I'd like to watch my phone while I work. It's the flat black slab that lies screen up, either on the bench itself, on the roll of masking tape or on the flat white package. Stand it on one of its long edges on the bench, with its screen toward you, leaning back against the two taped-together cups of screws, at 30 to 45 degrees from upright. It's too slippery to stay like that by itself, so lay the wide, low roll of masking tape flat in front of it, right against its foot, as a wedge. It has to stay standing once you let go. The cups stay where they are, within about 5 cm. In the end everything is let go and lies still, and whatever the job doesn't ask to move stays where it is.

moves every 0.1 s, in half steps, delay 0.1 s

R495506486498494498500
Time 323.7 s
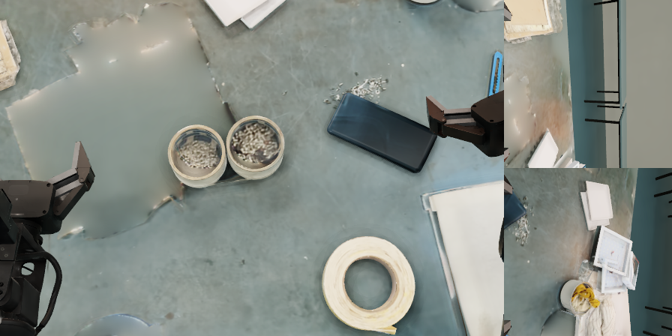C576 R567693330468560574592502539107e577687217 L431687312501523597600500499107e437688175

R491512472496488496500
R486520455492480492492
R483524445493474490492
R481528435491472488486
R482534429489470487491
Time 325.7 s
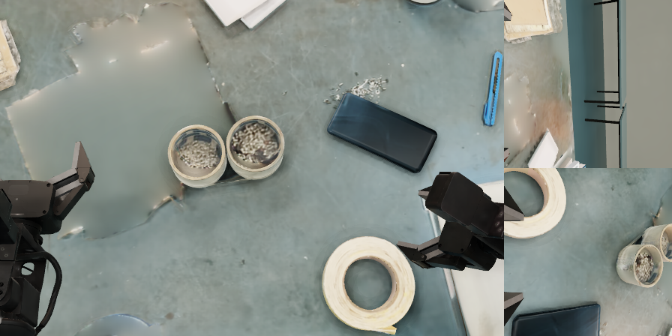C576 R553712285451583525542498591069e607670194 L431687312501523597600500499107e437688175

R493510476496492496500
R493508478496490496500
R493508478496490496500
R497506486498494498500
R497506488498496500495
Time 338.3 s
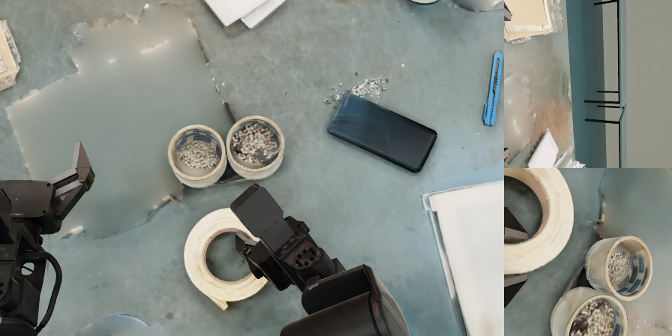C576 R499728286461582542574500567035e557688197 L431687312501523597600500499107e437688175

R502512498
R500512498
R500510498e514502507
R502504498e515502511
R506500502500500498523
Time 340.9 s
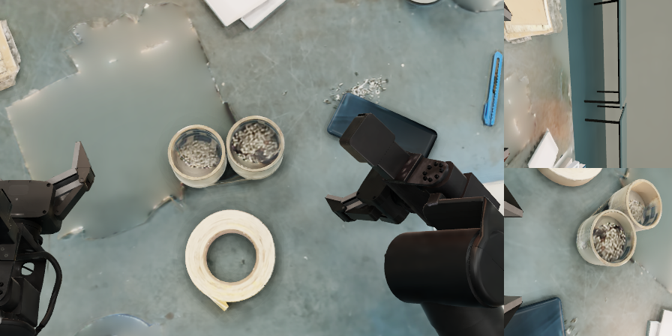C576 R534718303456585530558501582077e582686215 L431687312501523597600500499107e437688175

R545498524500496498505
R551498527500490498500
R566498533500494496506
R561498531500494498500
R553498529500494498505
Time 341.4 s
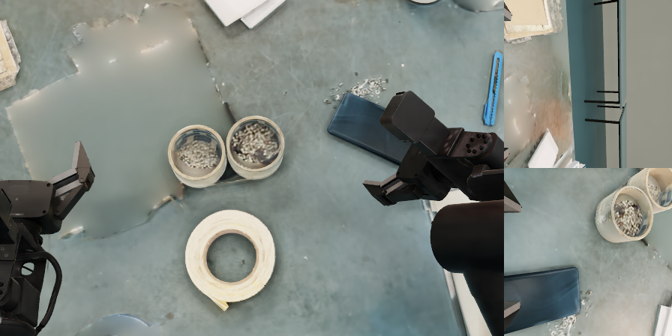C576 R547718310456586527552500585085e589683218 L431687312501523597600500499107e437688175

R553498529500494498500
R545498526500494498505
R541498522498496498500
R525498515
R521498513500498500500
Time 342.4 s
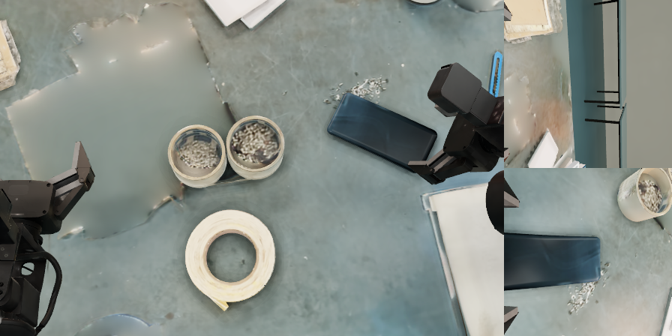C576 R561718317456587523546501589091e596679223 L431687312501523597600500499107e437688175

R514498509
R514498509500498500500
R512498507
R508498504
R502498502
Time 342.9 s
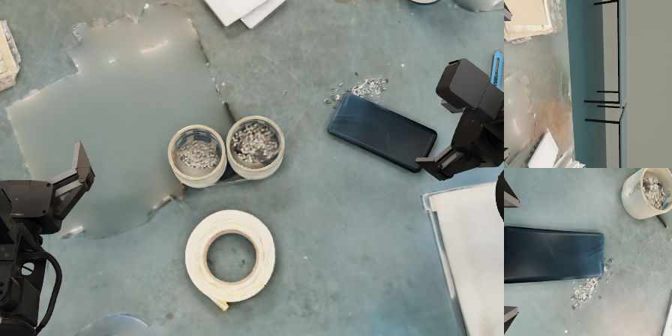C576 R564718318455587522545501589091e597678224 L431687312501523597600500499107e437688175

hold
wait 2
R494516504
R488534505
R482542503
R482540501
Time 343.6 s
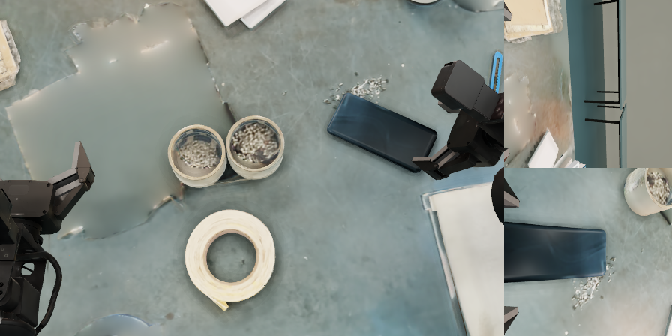C576 R563722319456587522545500589091e595679224 L431687312501523597600500499107e437688175

R488536501
R490532499
R494522500
R494518500
R496518500
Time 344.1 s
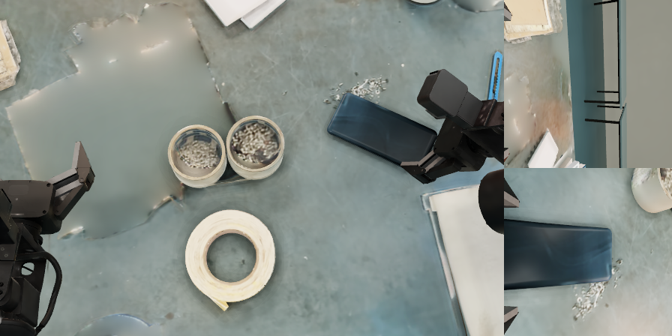C576 R561729320455587522545500589091e593680224 L431687312501523597600500499107e437688175

R496516500
R498512500
R498512498
R496514500
R496516498
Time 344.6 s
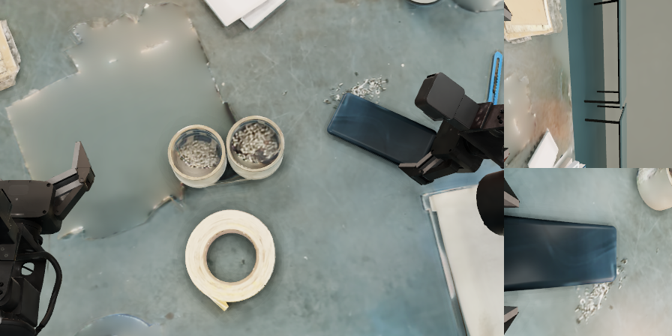C576 R561732320455587522545500589091e592680224 L431687312501523597600500499107e437688175

R496510498
R498506498
R498504498
R496504498500500500495
R496502498500500500495
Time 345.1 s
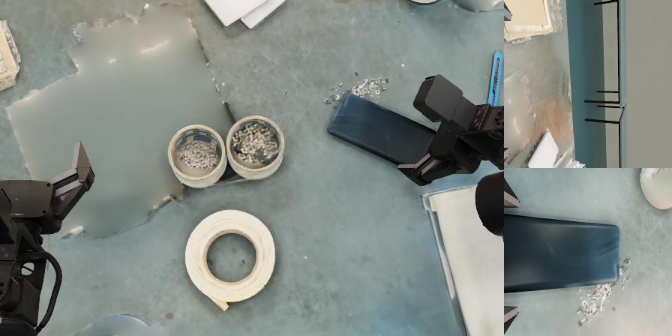C576 R561733320455587522545500589091e592681224 L431687312501523597600500499107e437688175

R496502498500500500460
R498502498500500500460
R500504498500500500460
R500502498500500500460
R500502498500500500460
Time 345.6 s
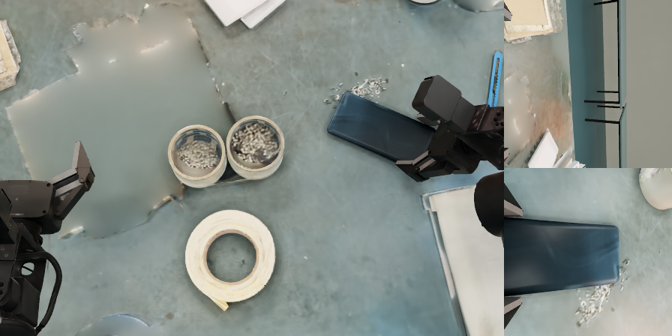C576 R560733320455587522545500589078e592681223 L431687312501523597600500499107e437688175

hold
R500470498
R500440498
R492408504508496498490
R482398505514494497490
R458426498524486495490
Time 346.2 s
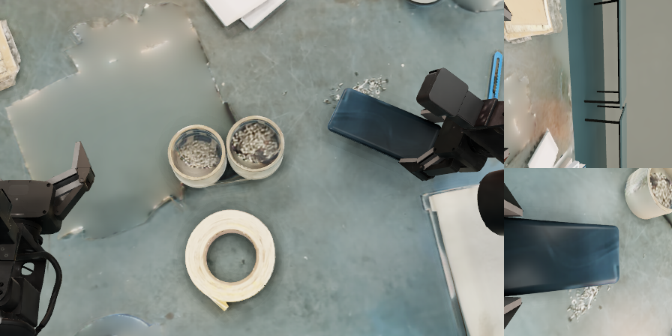C576 R559722318456587523544499590078e593680223 L431687312501523597600500499107e437688175

R438460489532482496490
R455486484518486497490
R453492484520486497490
R442488489530482496490
R453494484518486499490
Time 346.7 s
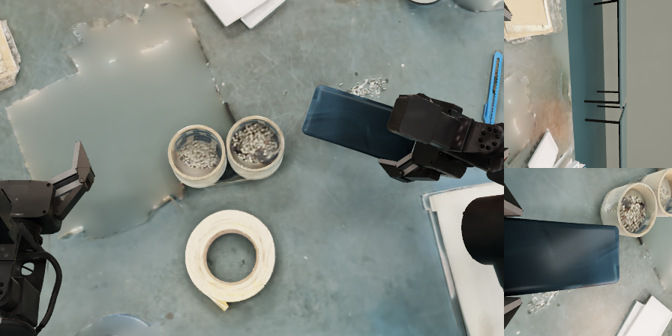C576 R547714317456582537532476592078e593681217 L431687312501523597600500499107e437688175

R457494486520488497490
R442488489532484494490
R451494481518486497490
R453496484518486497490
R442488489530484496490
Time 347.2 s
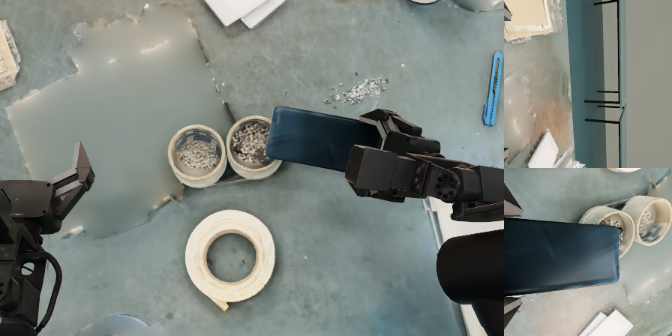C576 R535713313453575547521458588078e592682209 L431687312501523597600500499107e437688175

R453494484518486499490
R455494484518486497490
R443488487530484496490
R431492478530480496490
R435494479528480495490
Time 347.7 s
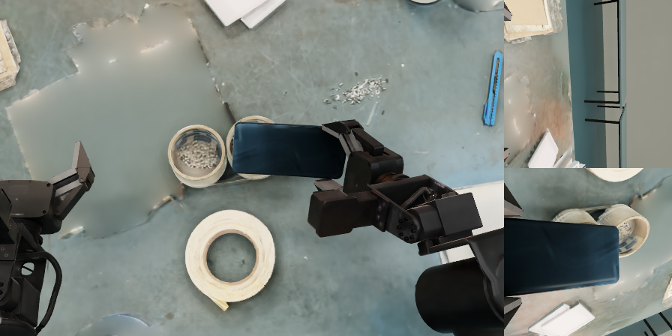C576 R522711310449565557508438578078e592682204 L431687312501523597600500499107e437688175

R443492483526482495490
R447496483522484495490
R468496490514492497490
R472498493512492499490
R470496494516492499490
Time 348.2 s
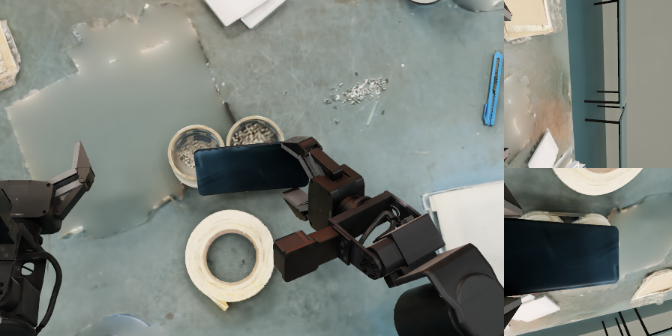C576 R510710306444555562497424565078e592681203 L431687312501523597600500499107e437688175

R472500493512492497490
R482506497508494498490
R488508501508496500490
R492510502506496498490
R492506502
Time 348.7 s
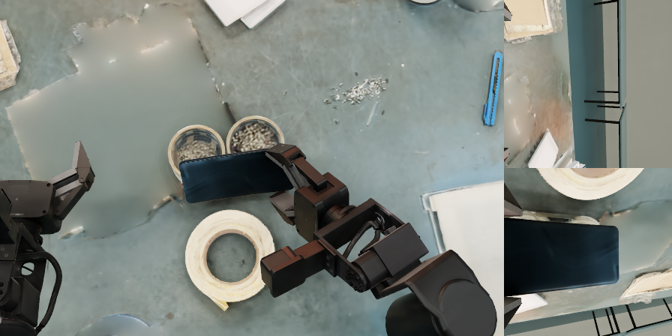C576 R505712305442551563493419558078e592682203 L431687312501523597600500499107e437688175

R496504504
R498504506
R498506506
R498504506
R498500504
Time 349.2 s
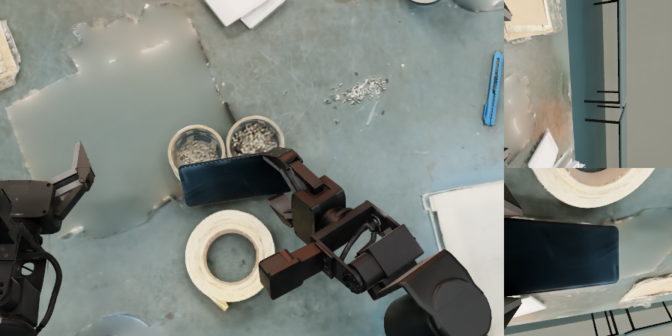C576 R505716305442551563492419558078e592682203 L431687312501523597600500499107e437688175

R498494504
R498494504
R498494504
R498494504
R498492504
R498494504
R498496502
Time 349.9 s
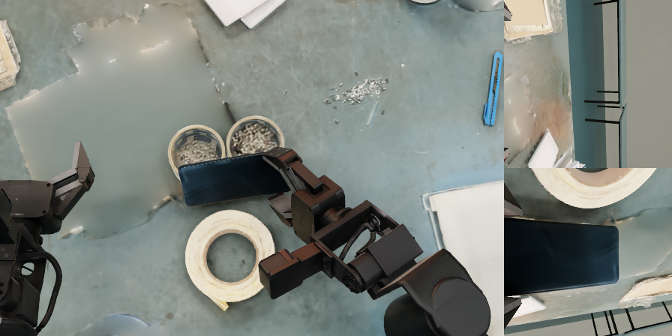C576 R505716305442551563492419558078e592682203 L431687312501523597600500499107e437688175

hold
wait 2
R500504500
R500510498502500498490
R500516496
R500516496
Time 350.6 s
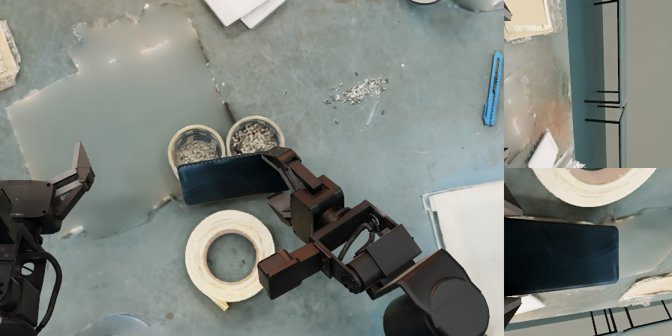C576 R504716305442550564492418556078e592682204 L431687312501523597600500499107e437688175

R500518496
R500518494498502498490
R500518494
R500518494
R502520492
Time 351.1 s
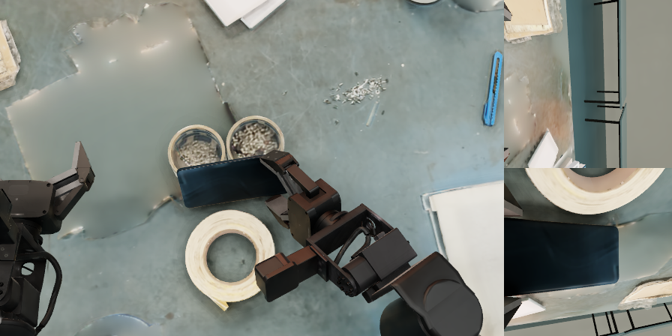C576 R504719305442550564491418556078e591682203 L431687312501523597600500499107e437688175

R502514494
R502514494
R502516494
R502518492
R503520490
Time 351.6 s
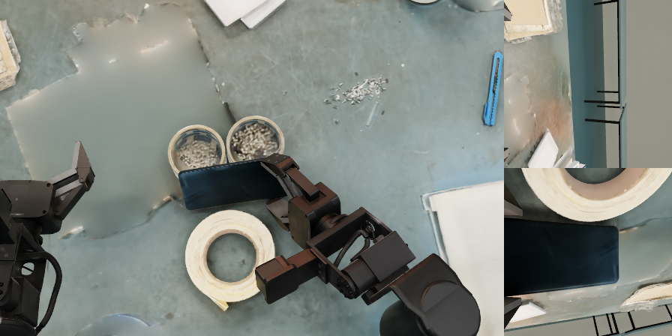C576 R504721304443550565491418556078e591682203 L431687312501523597600500499107e437688175

R502520492
R502514494
R500508496
R500506496
R502506496
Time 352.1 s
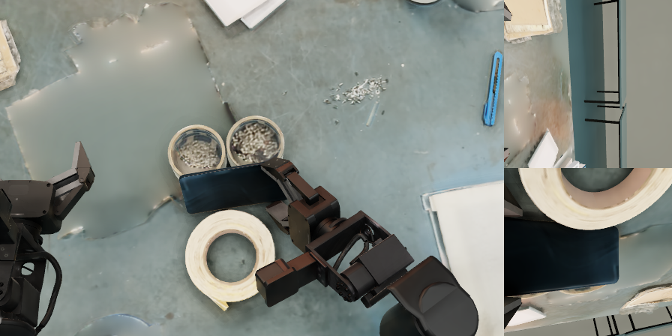C576 R504723303443551564491418556078e591682202 L431687312501523597600500499107e437688175

R502506496
R502506496
R502504498
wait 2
R500502500500500498514
hold
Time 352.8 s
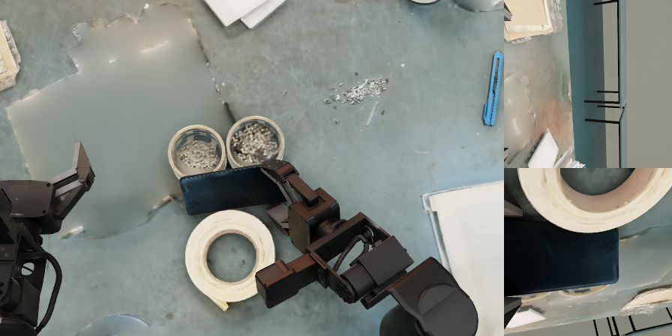C576 R504724303443551564491418557078e591682202 L431687312501523597600500499107e437688175

R500498500
R500498500500500500496
hold
hold
R502500500500500500511
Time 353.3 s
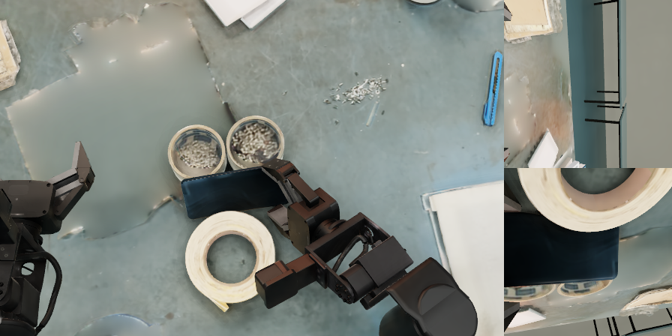C576 R504724303443551564491418557084e591682202 L431687312501523597600500499107e437688175

R500498500500500500512
R513486487500500500509
R523472475
R532456466
R532444464
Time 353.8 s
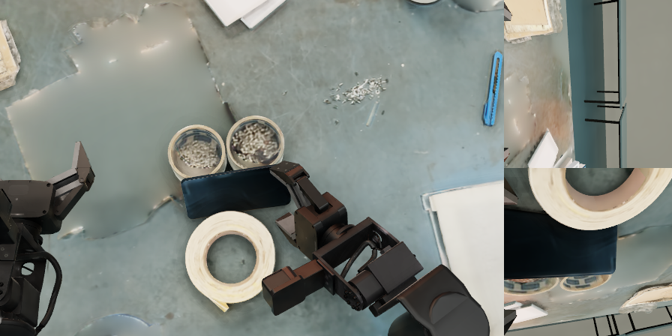C576 R507720300443551564491418557095e595680199 L431687312501523597600500499107e437688175

R532426464500500500507
R530414463500500500507
R528412467500500500509
R526420469500500500506
R515454483
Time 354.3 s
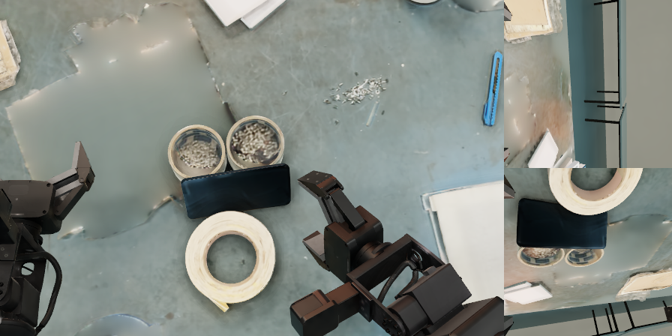C576 R514700291443551564491418557104e603672192 L431687312501523597600500499107e437688175

R504486492
hold
hold
hold
hold
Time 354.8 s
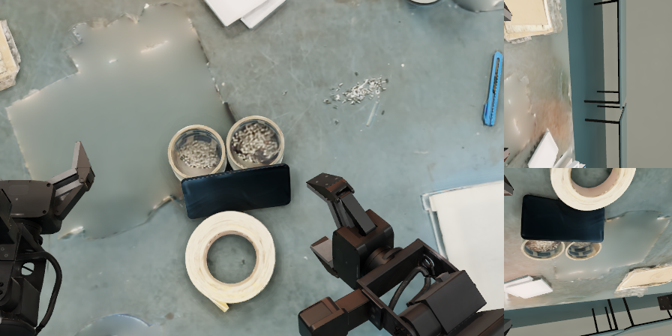C576 R515696290443551564491418557106e605670191 L431687312501523597600500499107e437688175

hold
hold
hold
hold
hold
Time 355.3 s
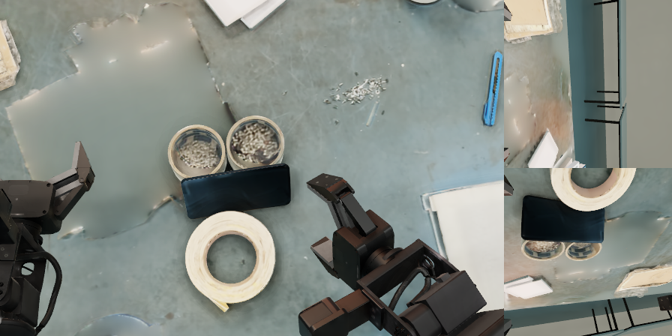C576 R516696290443551564491418557106e605670191 L431687312501523597600500499107e437688175

hold
hold
hold
hold
hold
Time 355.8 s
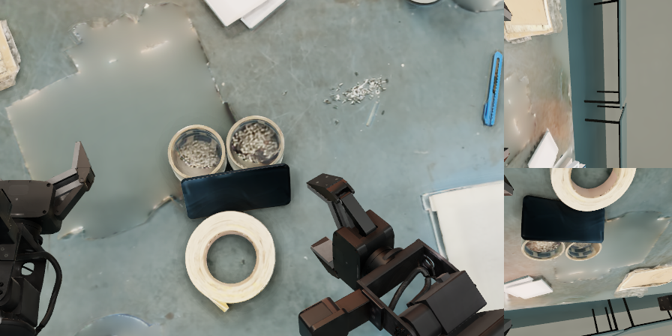C576 R516696290443551564491418557106e605670191 L431687312501523597600500499107e437688175

done
